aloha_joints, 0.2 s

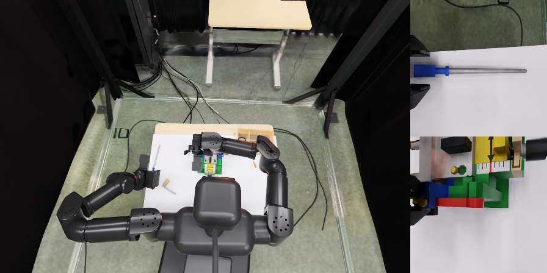R joints -78 -11 92 -87 27 -9 82, 444 77 128, 26 0 -97, 3 100 0, 9. L joints -78 96 -114 -129 98 26 32, 330 360 31, 48 -5 -88, -11 -99 0, 35. Camera -88 36 1337, 46 1 -89, 3 -100 1
[-1.354, 1.673, -1.988, -2.248, 1.718, 0.456, 0.560, 0.34, -1.353, -0.188, 1.604, -1.524, 0.465, -0.163, 1.423, 0.09]

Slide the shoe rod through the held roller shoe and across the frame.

[-1.349, 1.663, -1.995, -2.239, 1.715, 0.446, 0.556, 0.34, -1.353, -0.188, 1.604, -1.524, 0.465, -0.163, 1.423, 0.00]
